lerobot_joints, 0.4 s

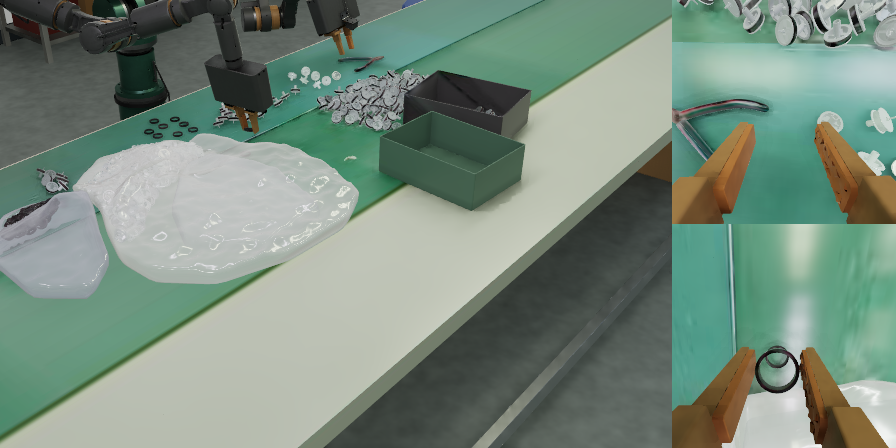R joints 163 -111 70 36 22 -102 119, 602 -165 55, 4 18 -98, 100 5 5, 23. L joints -114 -106 122 -113 19 129 -24, 486 302 76, 30 9 -95, 5 -100 -8, 32. Camera 1802 -1306 826, -55 65 -53, 77 64 0
{"right_j1.pos": 163.5, "right_j2.pos": -111.1, "right_j3.pos": 70.3, "right_j4.pos": 35.9, "right_j5.pos": 21.7, "right_j6.pos": -102.4, "right_j7.pos": 119.3, "right_grip.pos": 32, "left_j1.pos": -113.6, "left_j2.pos": -106.0, "left_j3.pos": 122.3, "left_j4.pos": -113.3, "left_j5.pos": 19.0, "left_j6.pos": 129.0, "left_j7.pos": -24.1, "left_grip.pos": 45}

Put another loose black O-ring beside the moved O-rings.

{"right_j1.pos": 161.6, "right_j2.pos": -109.2, "right_j3.pos": 71.9, "right_j4.pos": 45.0, "right_j5.pos": 24.2, "right_j6.pos": -110.8, "right_j7.pos": 113.9, "right_grip.pos": 28, "left_j1.pos": -113.6, "left_j2.pos": -106.0, "left_j3.pos": 122.3, "left_j4.pos": -113.3, "left_j5.pos": 19.0, "left_j6.pos": 129.0, "left_j7.pos": -24.1, "left_grip.pos": 45}
